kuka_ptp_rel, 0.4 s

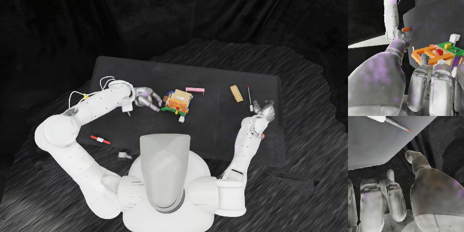R joints 9 -15 110 82 -131 -1 -35, 500 -518 97, 69 1 -72, -3 100 -2, 42, tips -48 -71 200, -47 -123 201, -24 -78 98, -3 -82 92, 18 -87 80. L joints 132 -34 -63 99 -7 24 2, 403 65 268, -54 -63 -56, 77 -10 -64, 36, tips -47 71 198, -46 115 198, -25 75 101, -5 78 96, 15 80 86. Camera 42 -27 1288, 30 1 -96, 2 -100 -1

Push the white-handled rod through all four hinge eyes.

R: PTP_REL {A1 0.09, A2 1.92, A3 0.93, A4 -0.18, A5 -1.49, A6 1.37, A7 -0.54}
R: GRIP(41.4)
L: GRIP(38.5)
